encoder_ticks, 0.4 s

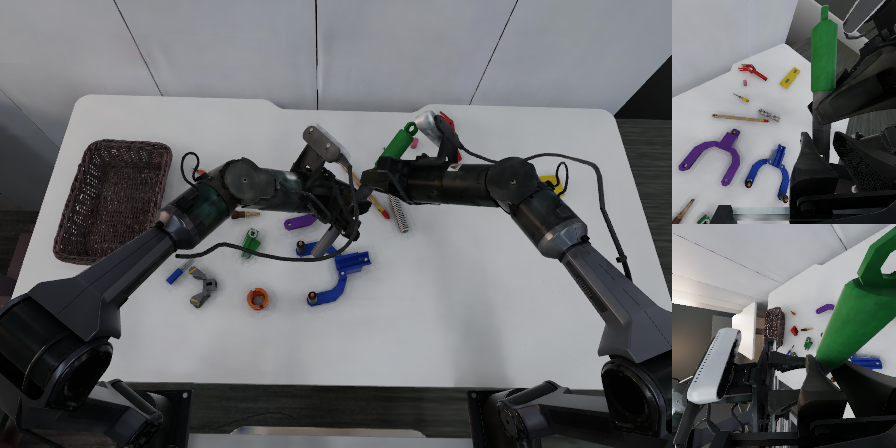R joints 19 85 -65 53 43 -5, 339 -65 302, 36 74 -57, 7 -63 -77, 22. L joints -34 95 -73 -50 39 44, 314 -36 285, 25 -75 -62, -78 -53 33, 34. Camera -9 15 903, 41 -3 -91, -1 -100 3
2263,3013,1304,2647,2537,1986,22,1656,3125,1215,1480,2486,2550,34

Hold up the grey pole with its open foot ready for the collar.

2263,3013,1304,2647,2537,1986,0,1677,3088,1225,1494,2521,2539,35
